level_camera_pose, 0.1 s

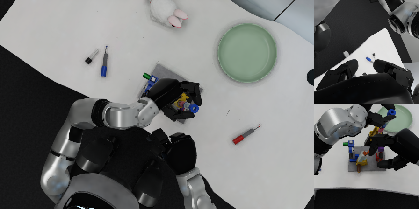R -13 1083 -18, -69 64 35, -23 -65 73, 27, tips -10 56 134, -11 92 132, -47 33 64. L 93 1046 67, 77 46 -45, 53 -5 85, 20, tips 4 67 124, 7 95 130, 44 39 55. Camera 1392, 0 100 7, 100 0 0
R497771246431564535477435573027t500500500i500500500m500500500 L523762267577546455553495585020t500500500i500500500m500500500

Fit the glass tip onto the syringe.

R497771246431564535477435572034i500499500 L523762267576547455554494584000
